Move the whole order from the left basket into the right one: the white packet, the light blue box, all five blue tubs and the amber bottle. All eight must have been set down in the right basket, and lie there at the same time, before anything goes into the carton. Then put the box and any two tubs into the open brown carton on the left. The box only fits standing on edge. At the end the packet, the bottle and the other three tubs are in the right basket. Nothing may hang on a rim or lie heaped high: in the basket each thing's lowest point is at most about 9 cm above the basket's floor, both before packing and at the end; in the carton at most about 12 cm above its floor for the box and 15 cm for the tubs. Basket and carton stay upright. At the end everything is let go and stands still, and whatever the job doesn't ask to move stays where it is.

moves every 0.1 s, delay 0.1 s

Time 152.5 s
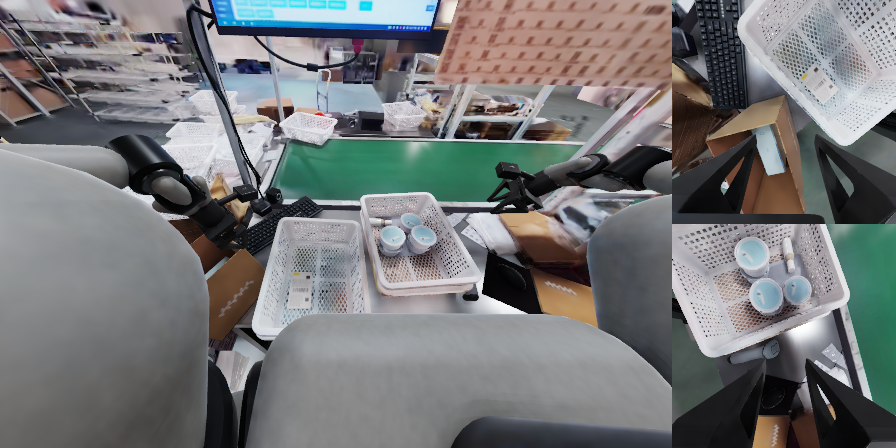C546 R618593359461588526531486594047e618523260 L442598333514598517566503425070e414509255

L567500524498518505500
L568499524499517504500e510529558
L568501524499516504500e517531558
L569508518497515503500
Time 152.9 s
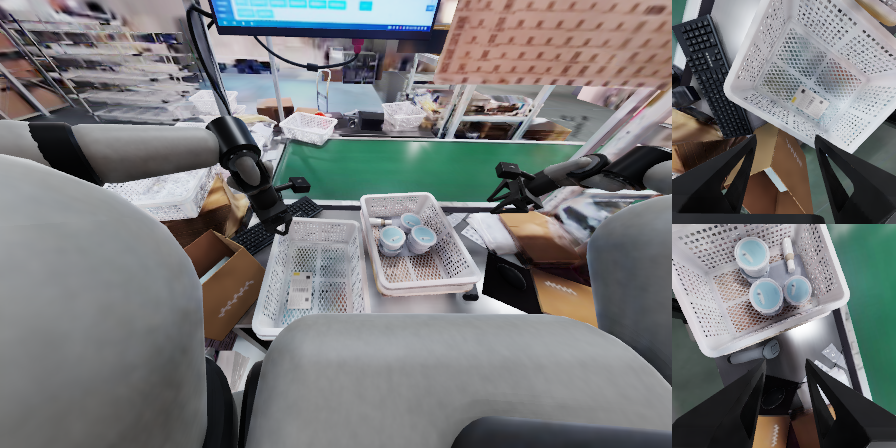C546 R618593359461588526531486594047e618523260 L467595345509598515547509412070e419518276

L572513512496515501500
L568507518499514501500
L568508516499512501500
L569506517500511501500
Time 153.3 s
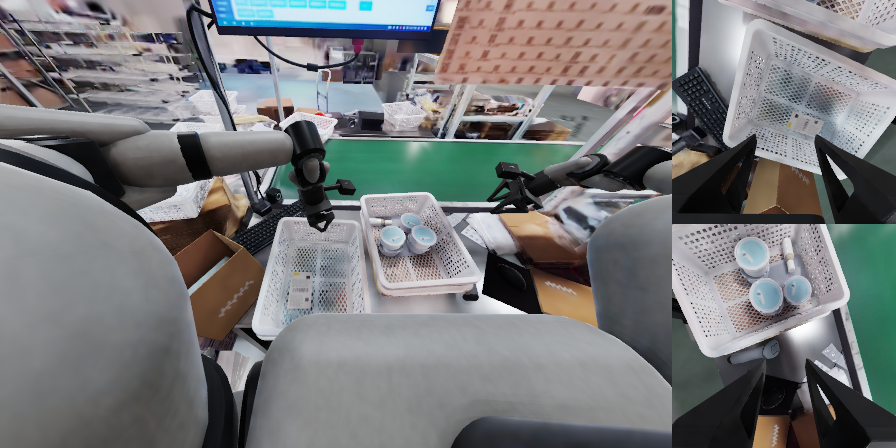C546 R618593359461588526531486594047e618523260 L494601350509599509531506405070e433527295

L569507515500511500500
L568509514500510500500
L568510514501510500500
L570511513501510499500e560502518
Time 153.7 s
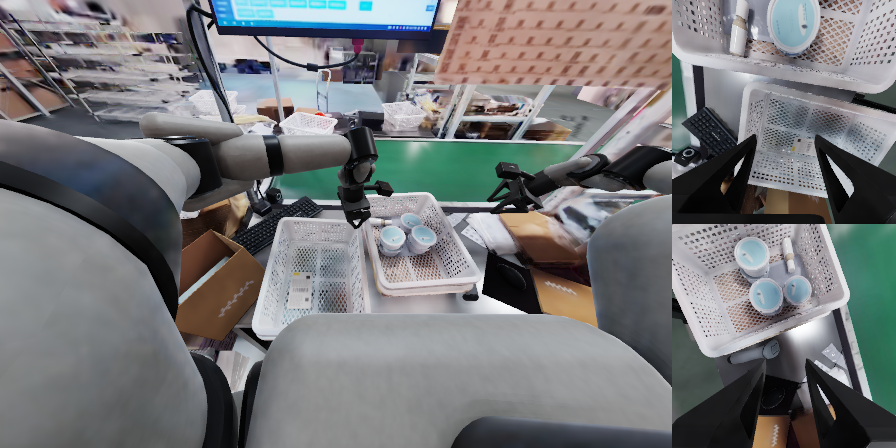C546 R618593359461588526531486594047e618523260 L520605357510599509519507402070e454531307

L564517510501509499500
L556523510501508499500
L539530505500506499500
L524536499498504500500
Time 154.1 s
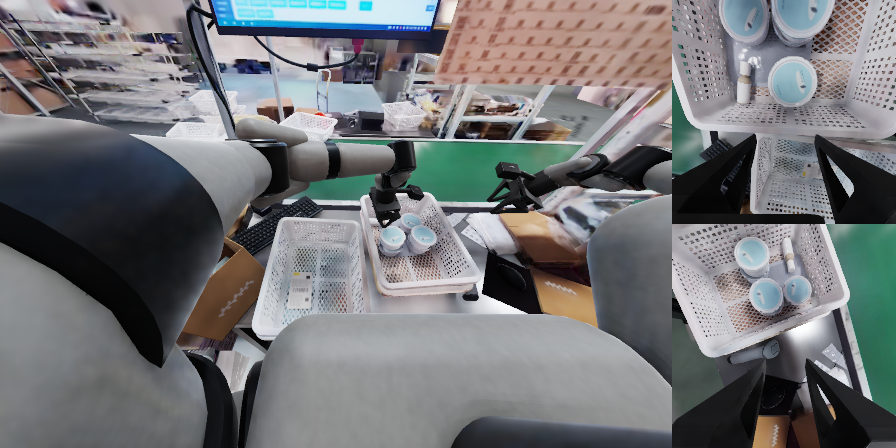C546 R618593359461588526532486594047e618523260 L542613362512599511508510401070e472535311

L509531498
L503522498
L501510499
L501504499
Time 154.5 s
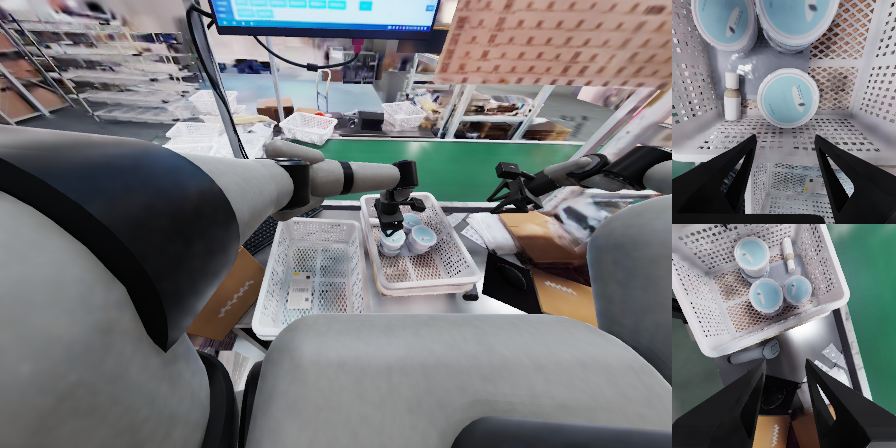C546 R618593359461588526531486594047e618523260 L544622361512599508507507401070e478540311

hold
hold
hold
hold
hold
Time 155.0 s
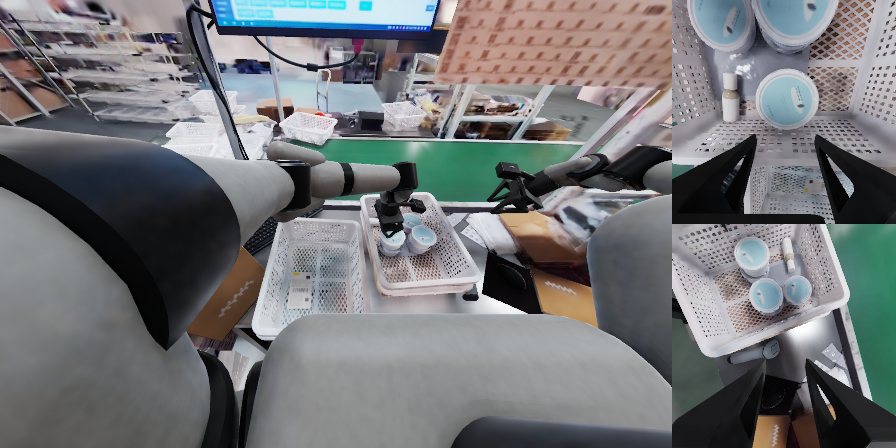C546 R618593359461588526531486594047e618523260 L544622362512599508507508401070e478540311

hold
hold
L500499500500500500519
L500499500500500500519
L500499500500500500511
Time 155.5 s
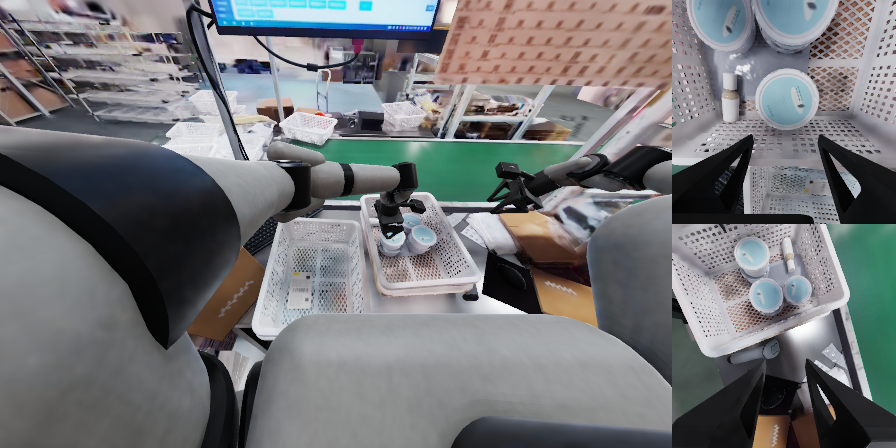C546 R618593359461588526531486594047e618523260 L545622362512599508507508401087e478541311

hold
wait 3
L500509500
L500519501
L501527500
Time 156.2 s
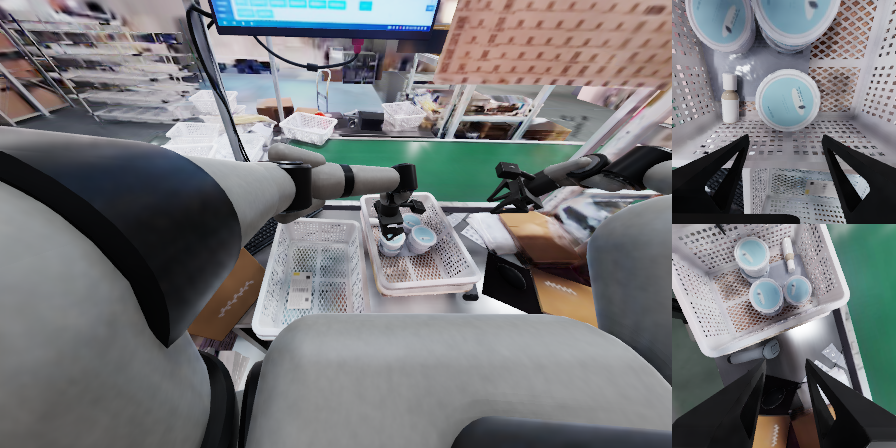C546 R618593359461588526531486594047e618523260 L544626362512599508507507400088e479543311

L504527501
L506521501
L507517500
L504508501
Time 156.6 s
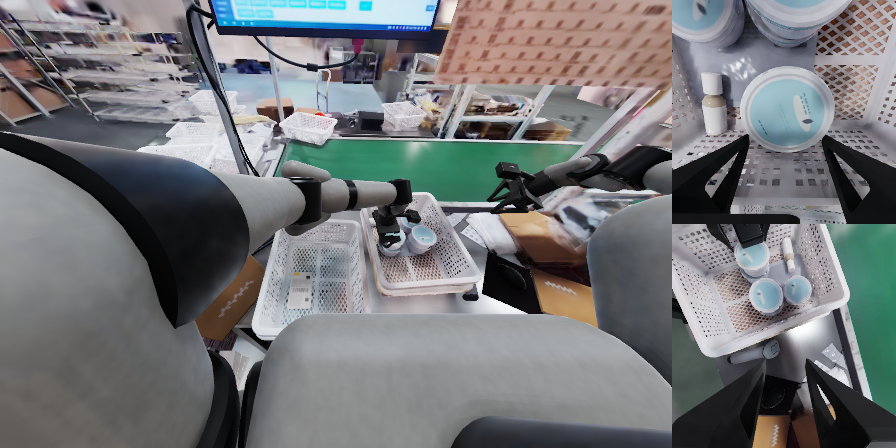C546 R618593359461588526531486594047e618523260 L546636362511599508507507400088e482548310

L502502500
L501498501
L501498501
L501498501
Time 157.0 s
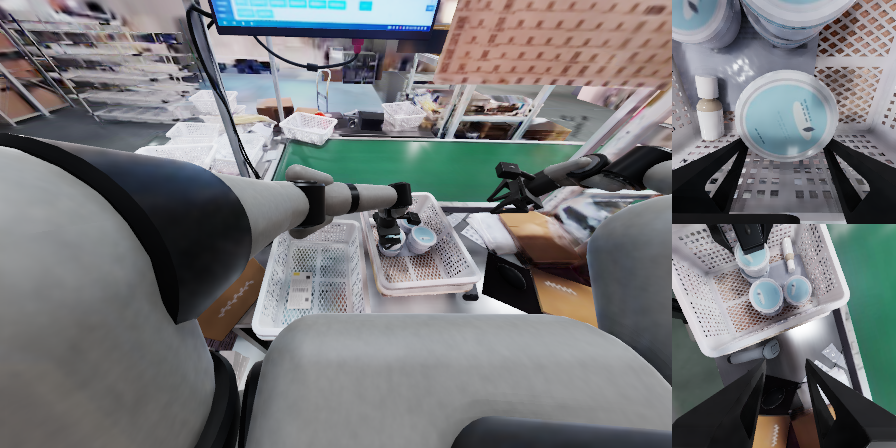C546 R618593359461588526531486594047e618523260 L546637362511599508507507400088e483549310

L501498500
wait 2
L499499500500499500494
L500499500500500500494
L500499500500500500488
L499499500500500500488
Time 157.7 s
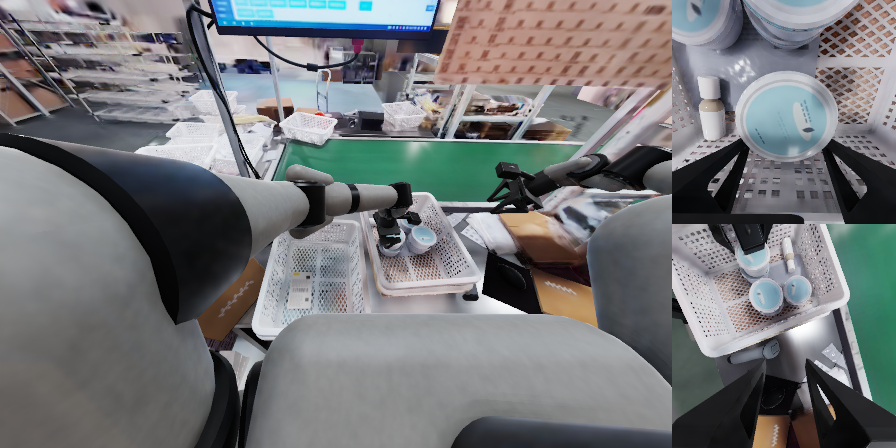C546 R618593359461588526531486594047e618523260 L546636362512599509507508401085e483549310

L499499500500500500494
L500499500500500500494
L499500500500500500494
L500499500500500500504
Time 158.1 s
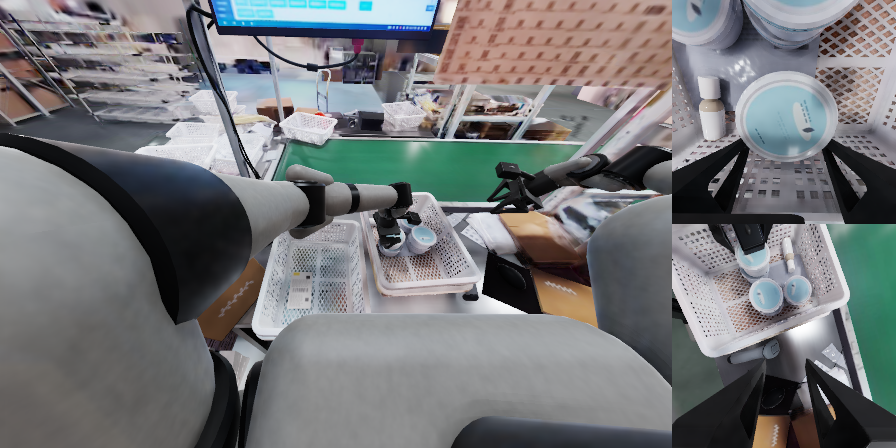C546 R618593359461588526531486594047e618523260 L546636362512599509507508401085e483548310

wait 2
L500490500
L499480501
L500461500
L501445502
L499441502
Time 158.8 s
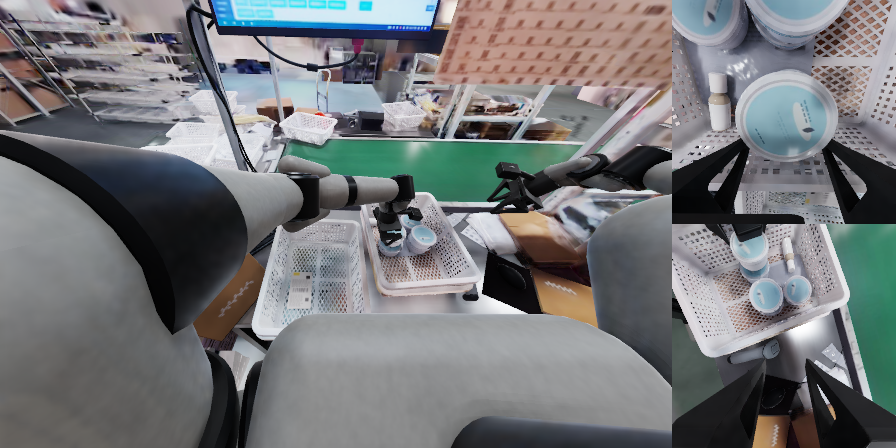C546 R618593359461588526531486594047e618523260 L545625362511599508507507401085e479542311

L494446500501499500500
L476456496500495501500
L463462495499492501500
L445471495499489501500
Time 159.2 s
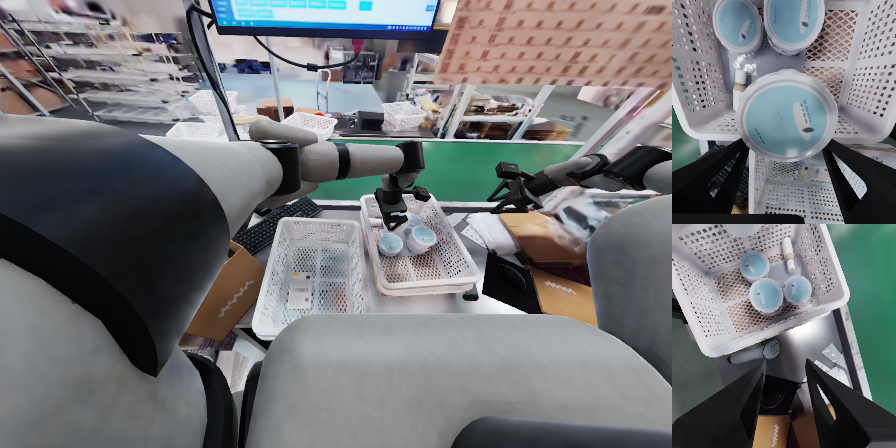C546 R618593359461588526532486594047e618523260 L539607359511599507512506401081e470532310

L434477495500487501504
L429483491498486502504
L430484491498485502500
L500500500500500500504
